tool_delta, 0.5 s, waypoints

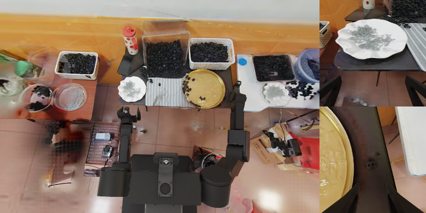R 495 1169 474, 10 91 41, 97 0 -24, 42. L -173 1185 395, 5 39 92, 100 -2 -4, 99. Camera 1208, 2 95 33, 100 -2 0

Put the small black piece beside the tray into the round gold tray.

R519496514510501478492
